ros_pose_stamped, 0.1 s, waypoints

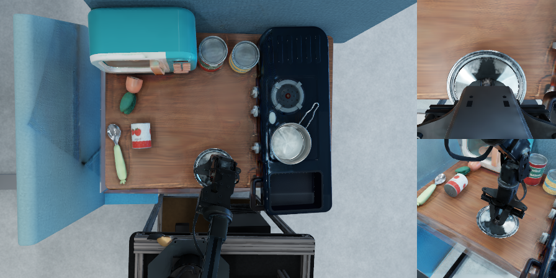R 259 -45 74, -3 1 -100, 5 -100 -1, 12. Camera 348 19 743, -3 -7 -100, 6 -100 6
pose: {position: {x: 0.2586, y: -0.0451, z: 0.0738}, orientation: {x: -1.000, y: -0.026, z: 0.012, w: 0.006}}
gripper: {position: 0.0121}

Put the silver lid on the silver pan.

pose: {position: {x: 0.2603, y: -0.0465, z: 0.0789}, orientation: {x: -1.000, y: -0.027, z: 0.005, w: 0.002}}
gripper: {position: 0.0000}
